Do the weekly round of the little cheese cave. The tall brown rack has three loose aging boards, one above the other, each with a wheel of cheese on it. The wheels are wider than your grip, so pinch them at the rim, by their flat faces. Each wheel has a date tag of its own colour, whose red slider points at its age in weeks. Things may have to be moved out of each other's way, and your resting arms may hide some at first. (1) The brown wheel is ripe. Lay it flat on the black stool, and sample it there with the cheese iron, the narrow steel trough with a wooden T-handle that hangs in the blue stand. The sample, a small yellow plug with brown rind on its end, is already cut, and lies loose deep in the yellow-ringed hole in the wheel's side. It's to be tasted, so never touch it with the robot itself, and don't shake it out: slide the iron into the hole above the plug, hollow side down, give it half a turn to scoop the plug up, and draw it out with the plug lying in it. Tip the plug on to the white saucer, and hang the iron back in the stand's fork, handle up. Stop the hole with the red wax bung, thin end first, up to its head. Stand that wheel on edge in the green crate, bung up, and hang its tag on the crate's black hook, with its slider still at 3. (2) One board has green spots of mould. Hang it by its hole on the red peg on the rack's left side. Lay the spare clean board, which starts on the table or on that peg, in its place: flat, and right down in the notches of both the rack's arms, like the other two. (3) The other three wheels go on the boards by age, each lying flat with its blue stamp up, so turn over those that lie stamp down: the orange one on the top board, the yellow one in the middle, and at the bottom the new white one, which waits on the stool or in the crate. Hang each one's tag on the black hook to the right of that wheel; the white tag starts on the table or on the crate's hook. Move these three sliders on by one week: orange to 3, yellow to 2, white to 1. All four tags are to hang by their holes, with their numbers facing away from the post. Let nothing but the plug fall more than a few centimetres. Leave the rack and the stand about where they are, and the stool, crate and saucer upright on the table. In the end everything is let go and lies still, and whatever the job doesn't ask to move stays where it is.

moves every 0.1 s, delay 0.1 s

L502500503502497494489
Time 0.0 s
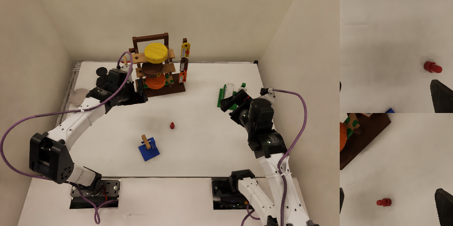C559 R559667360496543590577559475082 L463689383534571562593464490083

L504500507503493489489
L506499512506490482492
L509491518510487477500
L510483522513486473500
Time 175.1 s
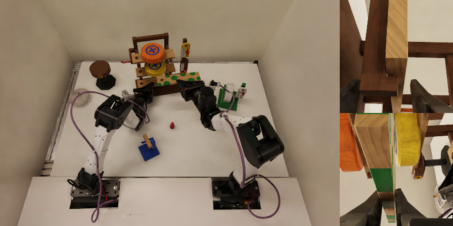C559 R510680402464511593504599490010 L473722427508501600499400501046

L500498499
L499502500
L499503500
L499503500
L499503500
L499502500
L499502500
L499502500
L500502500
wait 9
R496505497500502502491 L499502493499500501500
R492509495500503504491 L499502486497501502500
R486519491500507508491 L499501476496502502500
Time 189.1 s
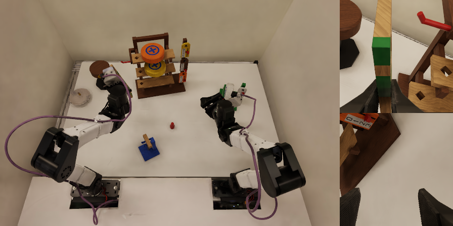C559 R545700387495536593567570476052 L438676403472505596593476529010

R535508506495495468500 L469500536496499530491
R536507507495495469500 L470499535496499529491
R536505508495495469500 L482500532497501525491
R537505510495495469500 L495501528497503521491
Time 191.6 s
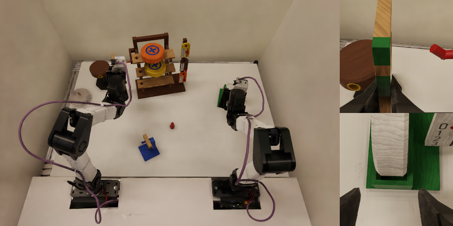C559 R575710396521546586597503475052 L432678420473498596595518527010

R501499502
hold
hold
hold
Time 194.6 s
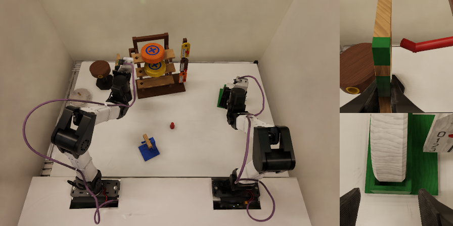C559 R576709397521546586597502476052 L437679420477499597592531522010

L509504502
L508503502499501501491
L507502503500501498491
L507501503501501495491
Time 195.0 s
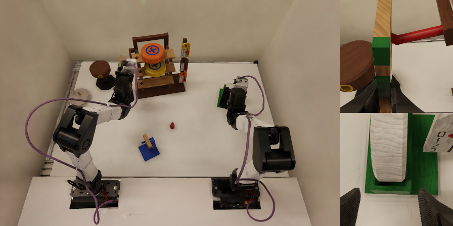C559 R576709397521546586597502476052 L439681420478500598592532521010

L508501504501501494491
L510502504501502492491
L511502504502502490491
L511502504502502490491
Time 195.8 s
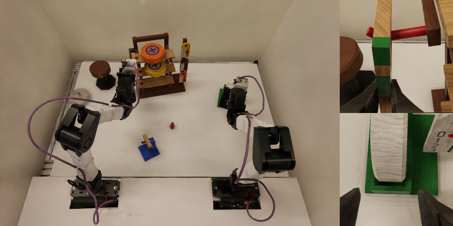C559 R576709397521546586597502476052 L443683421480500598596520519010

L512498505504501483491
L512498505504501484491
L511499505503501486491
L509501504502501489491
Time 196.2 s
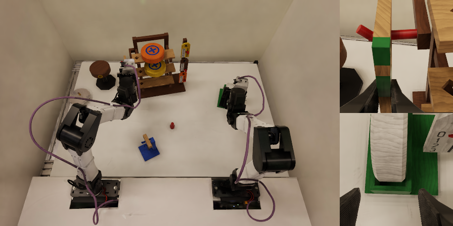C559 R576709397521546586597502476052 L446683422482500598598507518010

L507500504501501492491
L505500503500501494491
L504499503500501496491
L504499502
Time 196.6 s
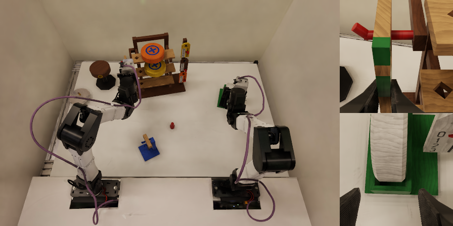C559 R576709397521546586597502476052 L447683422482500598598500518010

L503499502
L503499502
L502500502
L502500502
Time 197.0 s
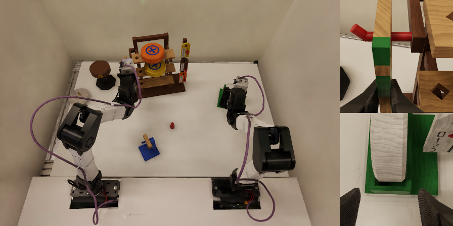C559 R576709397521546586597502476052 L447683422482500598598498518010

L501502501
L500503500
hold
hold
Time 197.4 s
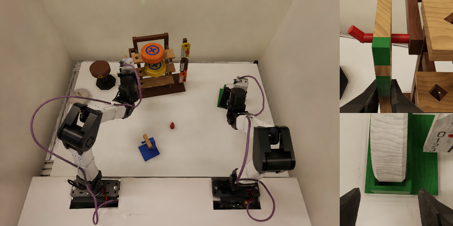C559 R576709397521546586597502476052 L448683423482501598598498518010

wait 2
L500500500500500500525
L500500500500500500525
L500500500500500500522
hold
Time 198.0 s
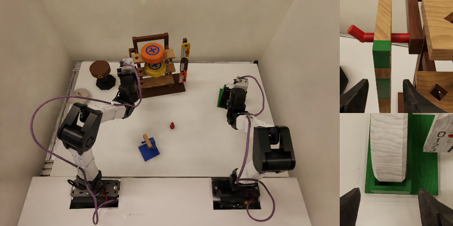C559 R576709397521546586597502476052 L448683423482501598598498518033

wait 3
L501500497
L501500494
L501500493
L500500493
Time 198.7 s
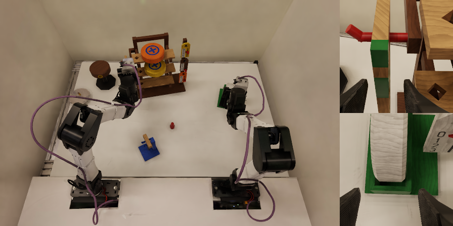C559 R576709397521546586597502476052 L448683422483501598598498517034

L498501494
L497500494
L497501494
L497500494
L497500495
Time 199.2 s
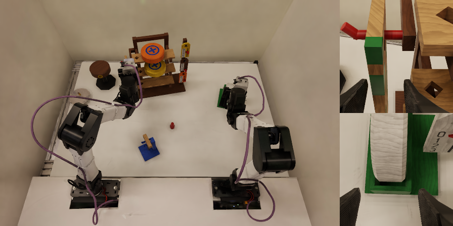C559 R576709397521546586597502476052 L449684422483501599599498517034

L498497496
L498494497
L498494498
L499496499
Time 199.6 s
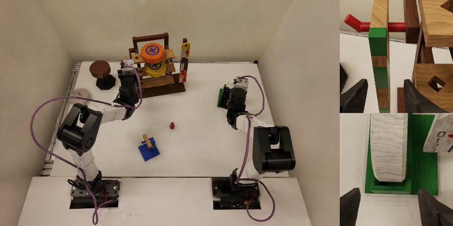C559 R576709397521546586597502476052 L448684421483501599598498517034

hold
hold
L500502501
L500502501
L500502501
L501502501
L501502501
L501502501
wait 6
R501504508498501500500
R502507514
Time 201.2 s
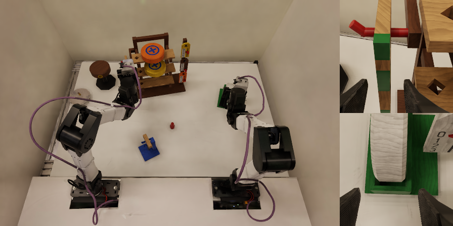C559 R576709397521546586597502476052 L448683421482500598598498518034

R502507514
R503508512498501500500
R503505510499501500500
R503502512499501500500
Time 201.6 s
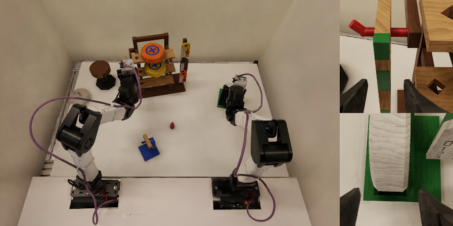C559 R576712401521548585597501475052 L448683421482501598598498518034

R503502510
R503503509
R503504507499501500500
R502505508
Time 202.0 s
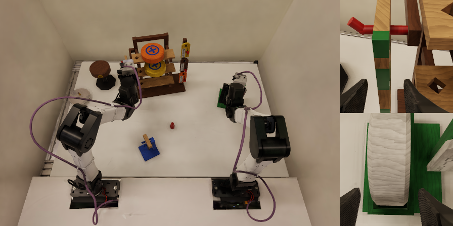C559 R577713405522549584597501474052 L448684421482501598598498518034

R502504508
R501501506
R501499503
R501497502
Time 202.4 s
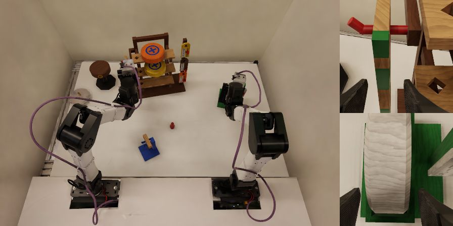C559 R578715406523550583596500474052 L448684421482501598598498518034

R501497502
R501497502
R500497502
R500497502
R500497502
R500498501
R500498501
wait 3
R499499500500500500460
R500499500500500500460
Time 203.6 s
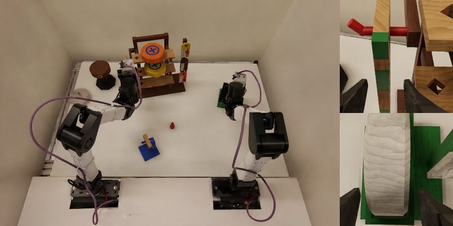C559 R578715407523550584596501474046 L448683421482501598598498518034

R500499500499500500460
R500500500499500500467
R500500500499500500467
R500499500500500500467
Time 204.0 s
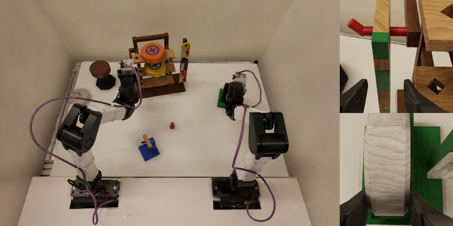C559 R578715407523550584596501474034 L448683421482501598598498518034

R500496500
R500492499502500500490
R500492499
R500492499
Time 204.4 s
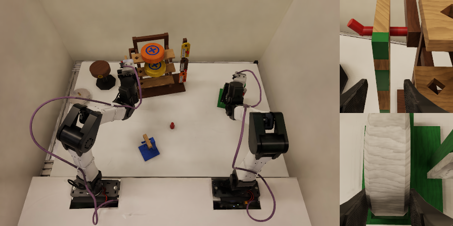C559 R578715407523550584596501474034 L448683421482501598598498518034

R500493499
R500493499
R500493499
R500493500
R500494500
R500496500
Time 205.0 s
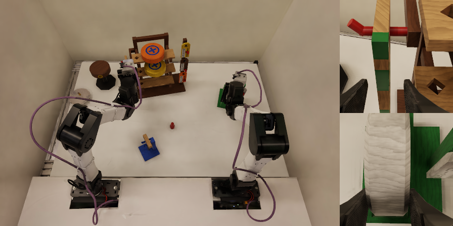C559 R578714406523550584596501474034 L448683421482501598598498518034

hold
hold
hold
hold
hold
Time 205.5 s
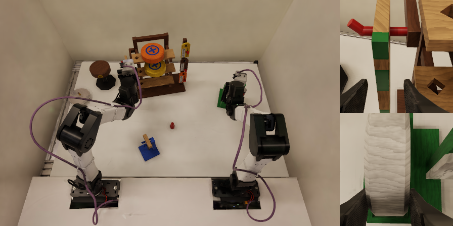C559 R578713406523549584596501474034 L448683421482501598598498518034

hold
R500499502
R500498502
R500499502
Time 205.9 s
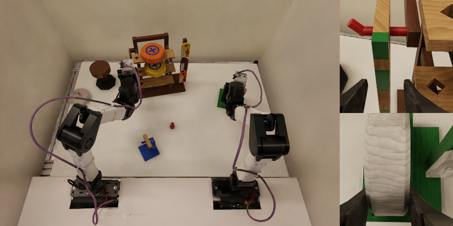C559 R578713406523549584596501474034 L448683421482501598598498518034

hold
hold
hold
hold
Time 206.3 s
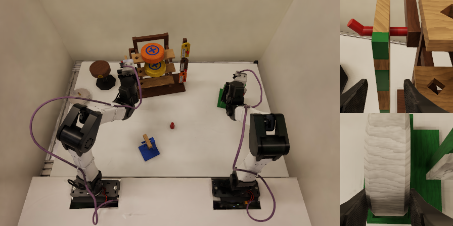C559 R578713407523548585596501474034 L448683421482501598598498518034

hold
R500494499501501500490 L501500493499502501500
R501486499503501500490 L503500486499503501500
R501478498505501500490 L504501478499504501500
R502470498507501500490 L504502469498504500500
R500469497508501501490 L496503468500503493538
R499471496507501502490 L488504471502502486538
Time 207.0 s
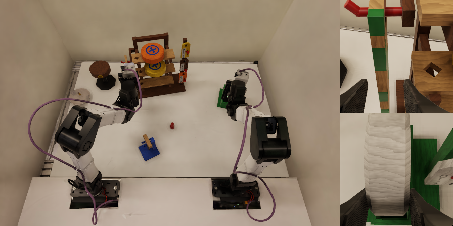C559 R578706407523544587596503474034 L450685416485503599599499515039

R488479495504500507490 L480511477503501479527
R479484496502499512490 L475515482504500475500
R465490495500497519490 L473514488505500472500
R453493495498494524490 L474512490507500471500
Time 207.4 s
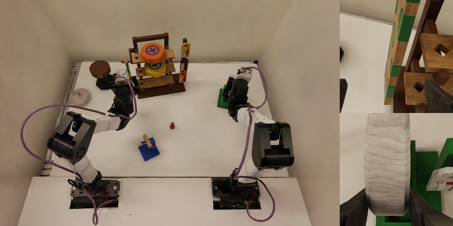C559 R575699406520539590596511474034 L444690410485505599597480516071

R446494495497493527490 L476507493508500470500
R444492495497493529490 L477506494508501469500
R444490495498494530490 L477506496508501469500
R443488495499494530490 L477508497507501470500
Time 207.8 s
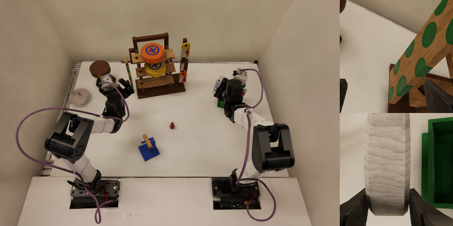C559 R563700405507543590593530478034 L436693409484505599589457517071

R458488497500496523490 L486507496505502478500
R458490495500495523490 L487510498504502478500
R457492493500495524490 L486515498503502478500
R464493494500496520490 L487517497501502482500
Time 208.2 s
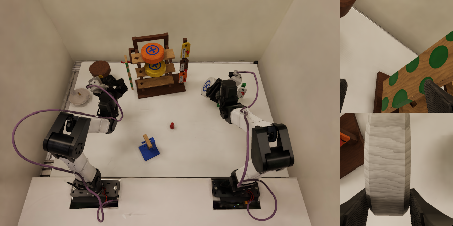C559 R551700404495544590585549481034 L431693410484502599576437514071

R458496492500495522490 L483519497501501480500
R456499491500495524490 L484517498502502478500
R463500492500496520490 L487514498502502482500
R459502491499495522490 L484516498502501481500
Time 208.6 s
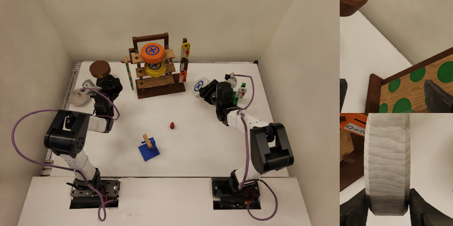C559 R540699402484541590575564484034 L425697412483504598563424514071

R456504492499495523490 L484516498502501479500
R463505494499496519490 L487513497502501482500
R458508492498495521490 L483515498502501480500
R456506492498494523490 L483513499503501478500
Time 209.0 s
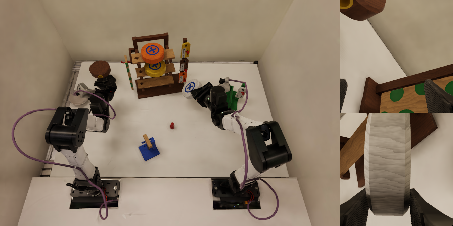C559 R530700400474537589564576487034 L420700414482505598549414513071

R464503494499496520490 L487511498502502482500
R460504493499495522490 L484512499502501480500
R457503491499494524490 L484508500504501479500
R464501493499495520490 L487506500504501482500
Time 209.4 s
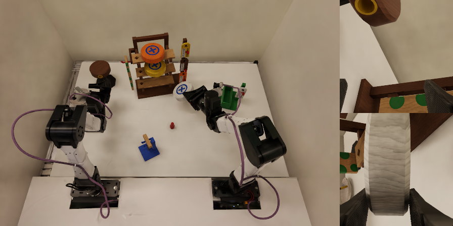C559 R520702398466532588550586488034 L416704414483508598532406513071

R460502491499495521490 L484507502504501481500
R458500490499495524490 L483503504506501479500
R465498493500496520490 L486499504506501483500
R464502492499496521490 L485500509506501483500
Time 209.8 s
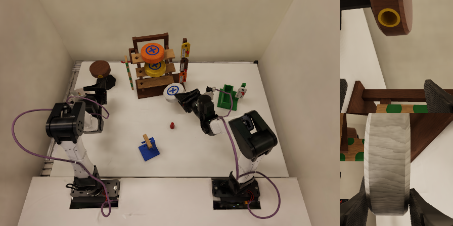C559 R508703396456525586534593490034 L410708415483510598514402512071

R467500493499497521490 L487498512506501485500
R469497494500497520490 L488497514507501486500
R470498498500498518490 L489498514506501491500
R475494505502499516490 L493497513505501494500
